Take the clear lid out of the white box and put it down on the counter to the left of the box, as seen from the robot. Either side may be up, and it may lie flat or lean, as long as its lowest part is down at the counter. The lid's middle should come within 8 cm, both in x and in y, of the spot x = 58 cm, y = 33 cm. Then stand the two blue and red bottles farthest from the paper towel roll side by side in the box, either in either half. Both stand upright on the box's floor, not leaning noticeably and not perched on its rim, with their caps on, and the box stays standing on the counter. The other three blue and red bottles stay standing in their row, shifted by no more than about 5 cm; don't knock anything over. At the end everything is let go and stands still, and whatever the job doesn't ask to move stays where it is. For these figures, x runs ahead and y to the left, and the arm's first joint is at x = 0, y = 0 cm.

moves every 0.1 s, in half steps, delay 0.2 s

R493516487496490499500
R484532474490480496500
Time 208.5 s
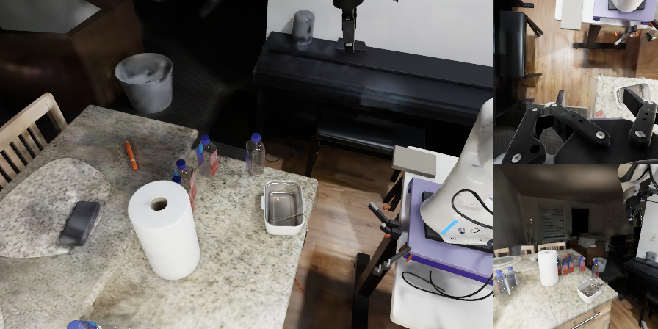C548 R572619467525597501477507403088e652554398

R470560450481462493492
R457582432474450492492
R447602416469440492489
R440612412466434492495
R438616411464432494490
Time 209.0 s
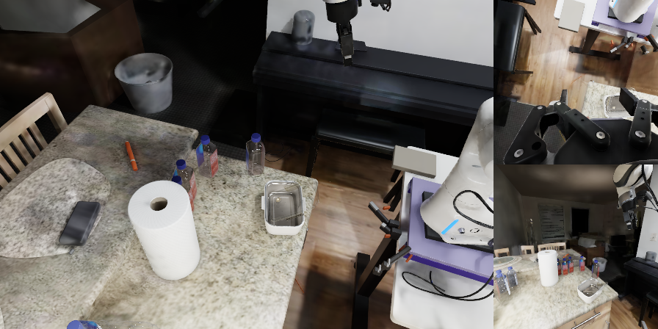C548 R569627460530595497496499400079e649554399

R438616411464430494494
R438614411464430494490
R438612411463430492494
R438612411463430492489
R435612411462430494494
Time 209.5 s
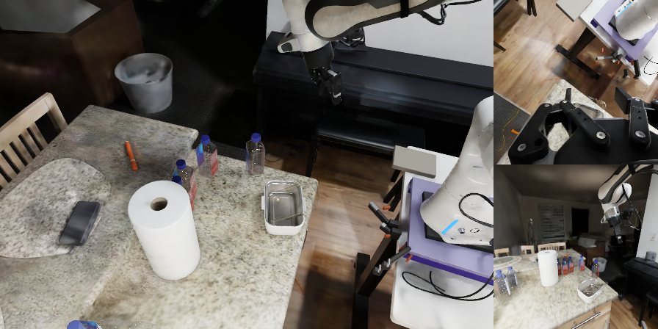C548 R559648443540591492537476411065e637556401

R436614414462430494489
R437614415462430494494
R441614419463430492492
R446616424462432491495
R461620433462434491493
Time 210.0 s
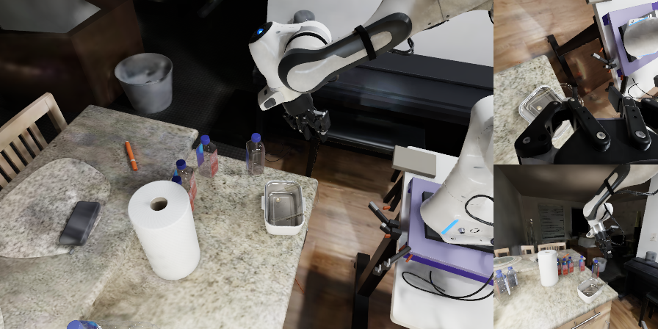C548 R551670425550586492569455444050e621561401

R476624441463436492500
R493608461469448495500
R507588479474458498500
R506552494486474500500
R503524503492484503500
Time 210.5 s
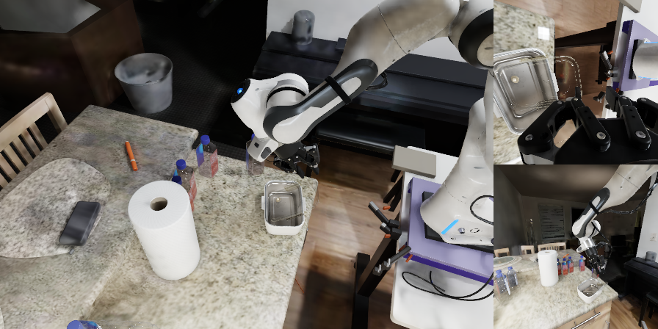C548 R548692413559581496579441486042e606569401

R497504506496490504500
R494498506499494504500
R494496506500496506500
R494496506500496506500
R496496504
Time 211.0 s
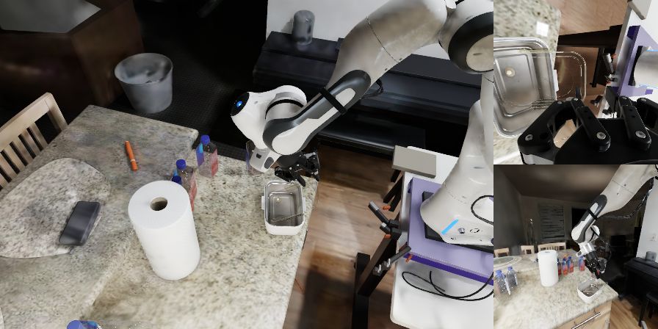C548 R550698412561579496579439495042e603571401

R500496503
R501496501
R504496501
R504498501
hold
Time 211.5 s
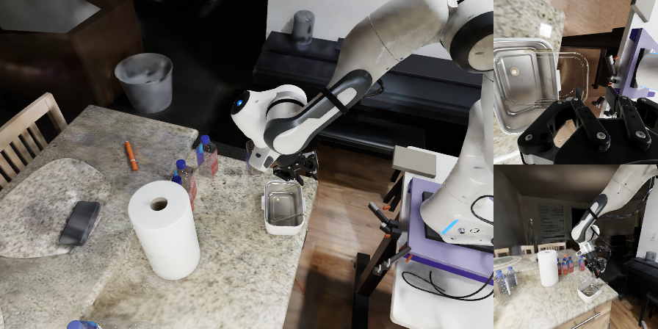C548 R549697412559581497581441496042e604570401

hold
hold
hold
hold
R504516501500498500500
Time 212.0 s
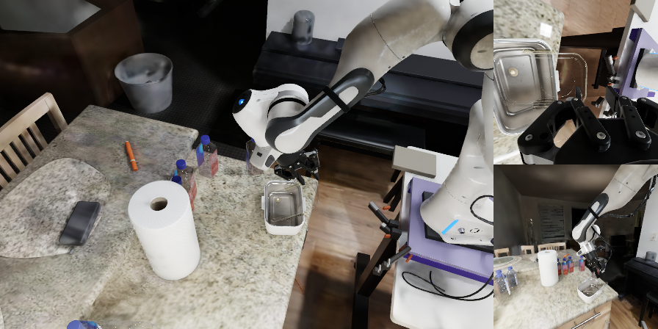C548 R549697413559581497581441496042e604570401

R510532501500496500500
R518548501
R525558499
R527558501
R527556501
R521544501
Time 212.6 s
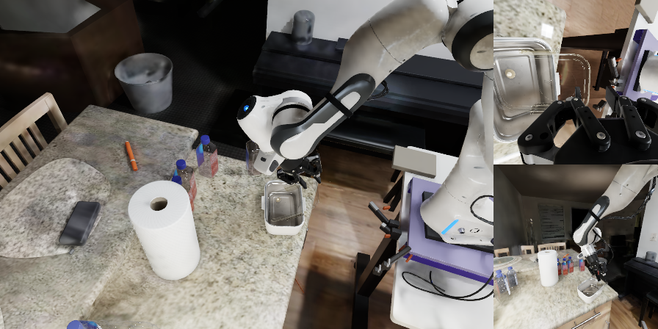C548 R552702413558581498581442497042e604570401

R516536501
R509526503
R504520501
R501516501501500499460
R500514503501500499460
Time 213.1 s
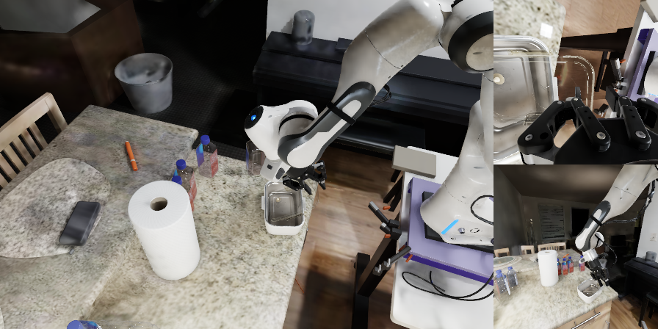C548 R556708412558581498581442498042e603571402

R499514501500500497461
R499512501500500497471
R499512501500500497480
R500512503500500497489
R507490501502502504491
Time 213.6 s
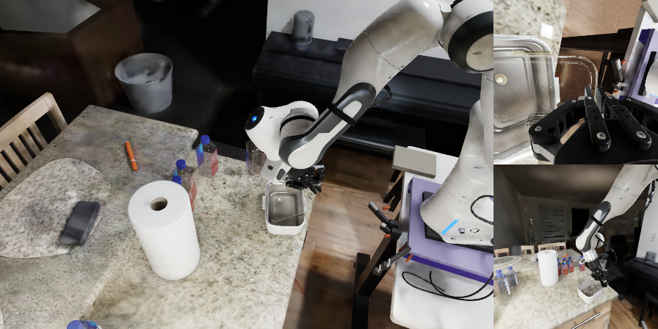C548 R556709412558581498581442498011e603571402

R514466502502504510491
R517436488503508525491
R516406474505510538491
R484414430505514547491
R452436388506516552491
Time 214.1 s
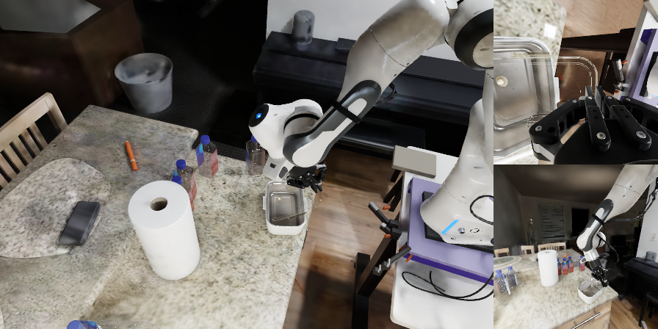C548 R557707413554584499584446497010e607568401

R427468359504518551491
R414494347504518548491
R410516345502516541491
R406530350501516537491
R407546354498516531491
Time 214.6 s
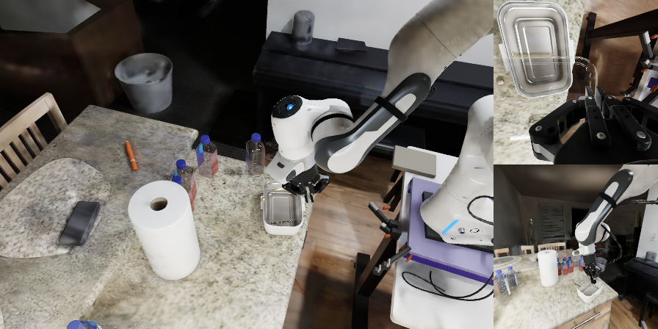C548 R545699393525597500596475491010e620561395

R406562358498514526491
R405576362499512518491
R400586364502512516491
R403600375502510513491
R409610386502510510491
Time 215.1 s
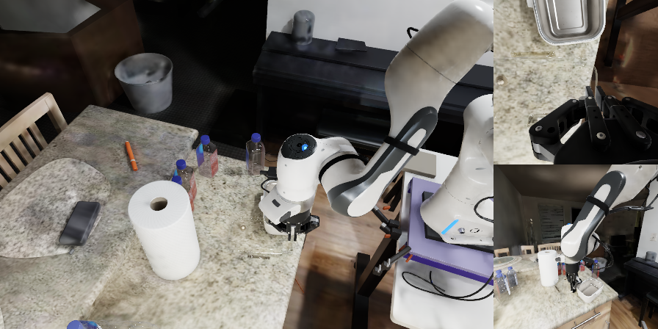C548 R531708367506600499599494486010e612565389

R430616425502508504491
R448616462503506503491
R459598488503506503491
R467578499503506503491
R472546501503506503491
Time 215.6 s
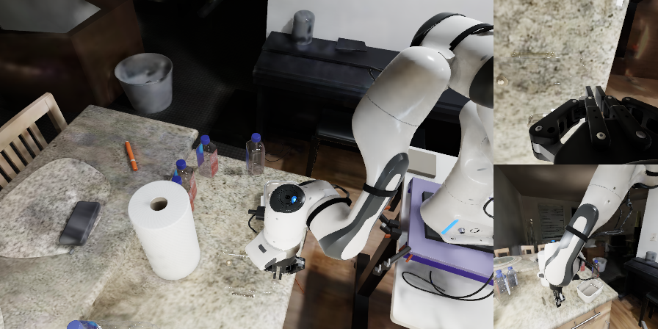C548 R522726350501600499599498484010e596578383

R474522498503504503491
R479508496
R482506496
R484504496
R484504496
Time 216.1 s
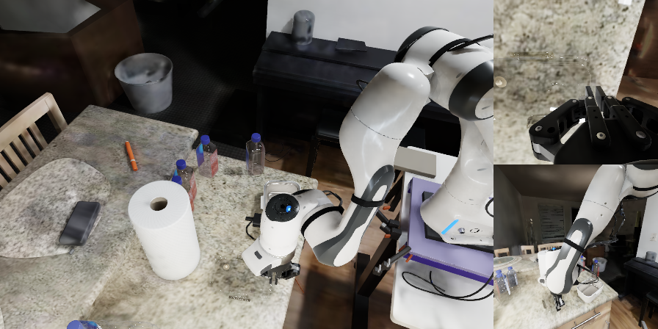C548 R520733350501600498599499483010e591583382

R487504499
R492504500
R496504502
hold
R503502503
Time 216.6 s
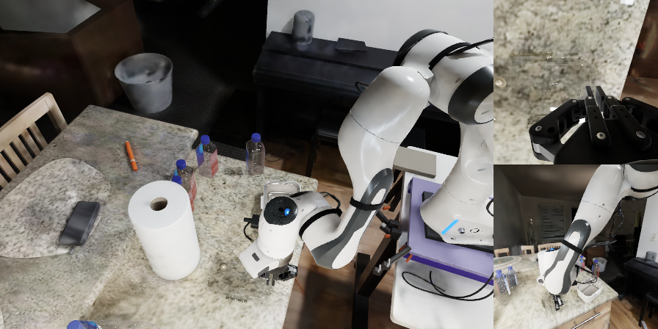C548 R518734349500600499598500482010e591584380

R504502504
R506502503
R506502503
R506502503
R506502503
R506502503
R506502503
R506500503501500499525
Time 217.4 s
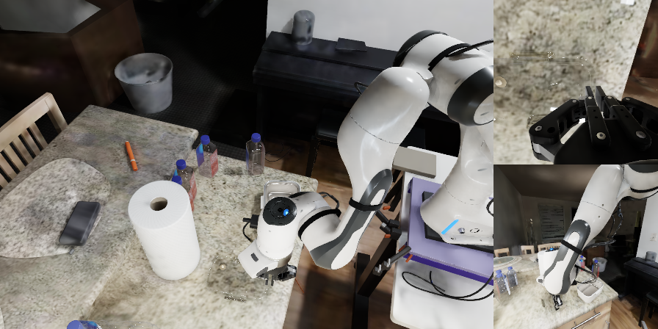C548 R517734349500600500598500482010e590584380

R506500503501500499525
R504498501500500500523
R497494497499500501514
R494466497497500503506
R494442497
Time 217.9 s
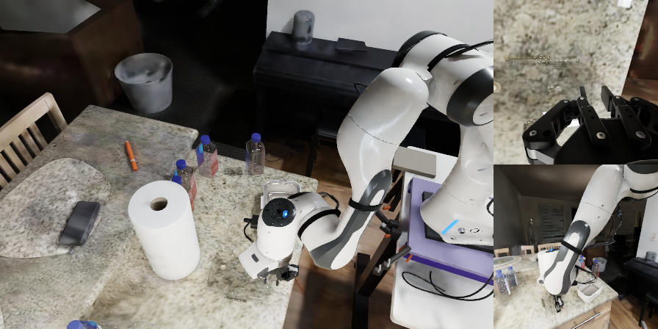C548 R519735350502600501598499482032e590584380

R493400521497508503500
R493364543497514503500
R495354586497528503505
R500358619496536502505
R508374640496544502507
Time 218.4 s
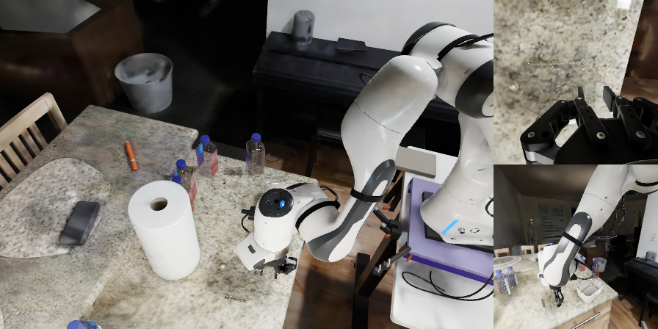C548 R516725354501600502598499478035e594580382

R511388651494546503500
R511396648494548503508
R511400645494548503500
R508402643494548503506
R504406641496548504500
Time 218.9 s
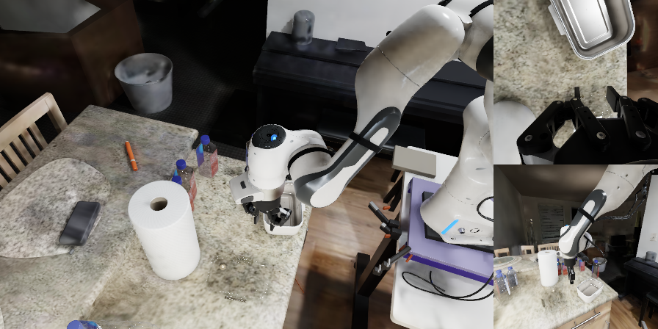C548 R513706383502600502588500452046e605569392

R501416644494548506500
R497424646494548506500
R491438649493548504500
R484448650493546504500
R478464653493546504500
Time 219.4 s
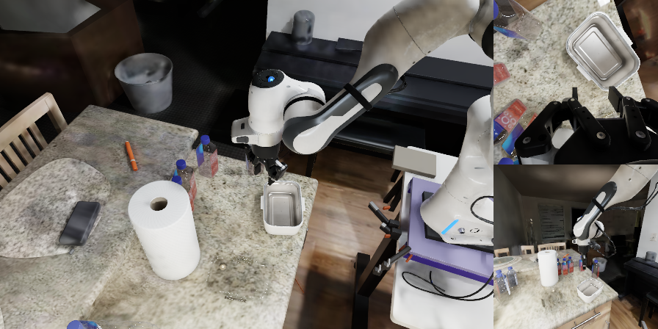C548 R514692414502600503569501428050e612565399

R474476655494546506500
R470492648496542504500
R467502642496540504500
R466506614494532503500
R465506589493526504500
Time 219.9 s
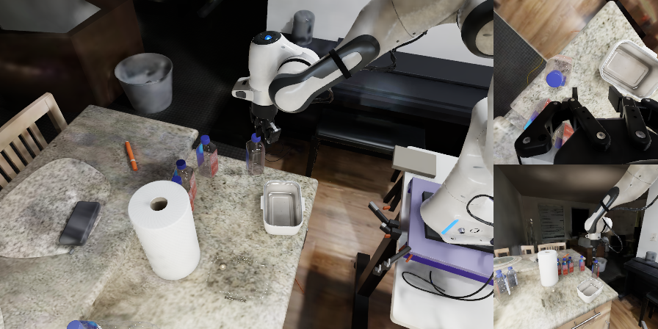C548 R514687446502600503546501411050e611566406

R467502549494516506500
R469498518494508506500
R473494499494504506500
R477490492494502506500
R479488491494502506500
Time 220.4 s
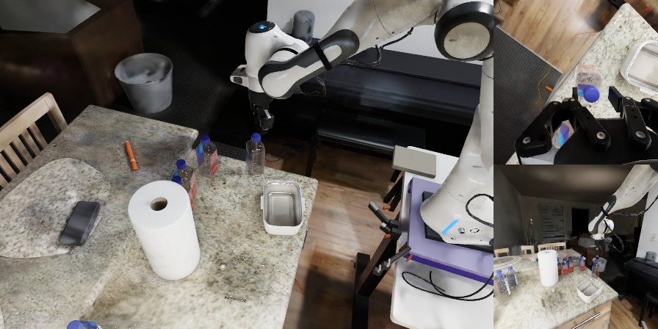C548 R513689461503600502534501406050e606570411

R481488491494502506500
R484492493496500504500
R490496496
R496500499
hold
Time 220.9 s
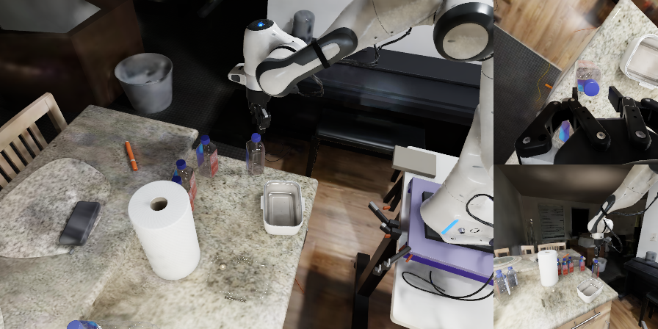C548 R510688460501600501533500405050e606571411

hold
hold
hold
hold
hold
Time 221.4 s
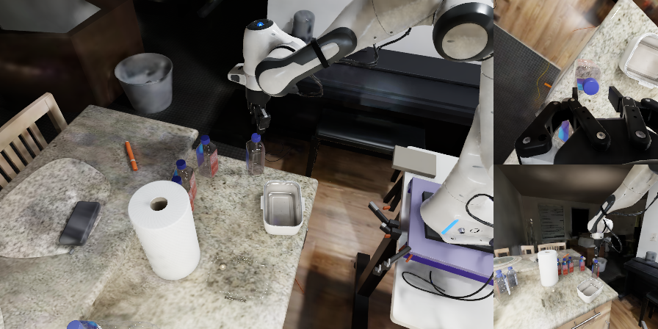C548 R510688460501600500533500406050e605571411

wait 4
R499510499
R498522496
R497536494
R496546496
R493548499
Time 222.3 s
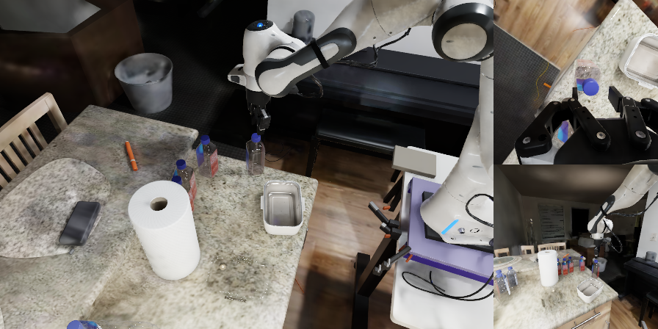C548 R510689460501600499534499406050e605571411

R493546502
R492536503
R493528504
R493518504503502506500
R494512503503502506500
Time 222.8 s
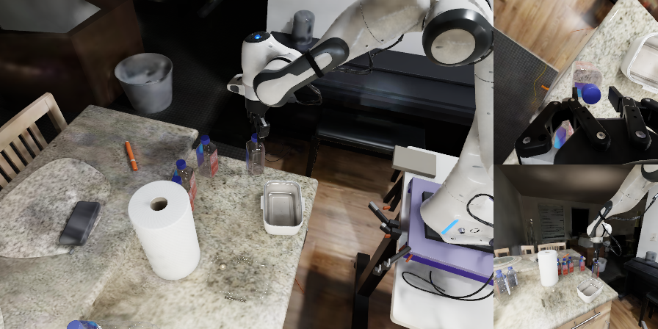C548 R510697459503600499534498406050e602574412

R494508503503500506460
R496508502503500506460
R496506502502500504460
R497506503502500504463
R499506501502500504468
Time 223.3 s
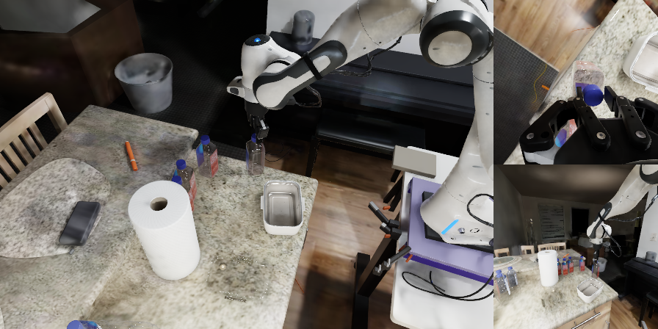C548 R510698459502600499533498406035e601575413

R499506501502500504468
R499484501502500504468
R499462501
R501418496
R504376490503502503490
R519350454501508501490
R536342418501516499490
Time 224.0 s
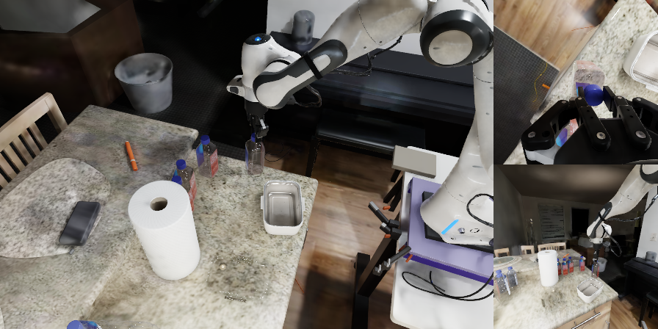C548 R509696459501600499533499406033e602574412

R555366381501522499490
R573400357503524497490
R587434345504526496490
R594454346506528494490
R594470352504528496490
